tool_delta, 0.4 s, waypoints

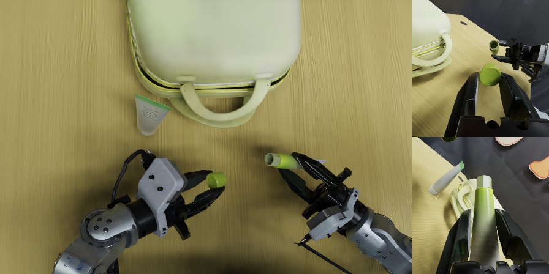R 264 677 126, -78 -2 62, 42 -76 50, 28. L 135 656 89, 88 20 44, 48 -40 -78, 25. Camera 841, 18 96 23, 98 -19 0

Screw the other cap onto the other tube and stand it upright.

R529509526537535456472 L516516520505526482475
